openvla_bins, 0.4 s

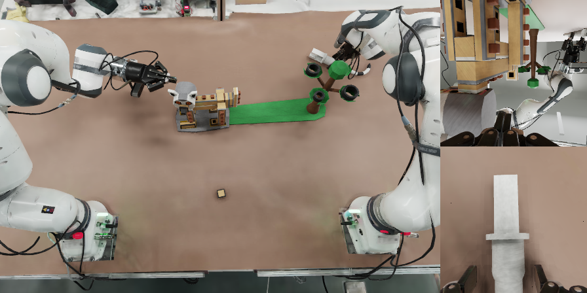R 523 -392 1217, -28 14 95, 47 -84 26, 65. L -176 -253 980, 98 20 -8, 21 -92 34, 1. Camera 1032, -1 -35 -94

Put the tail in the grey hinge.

128 128 128 128 128 128 192 128 128 128 128 128 128 0
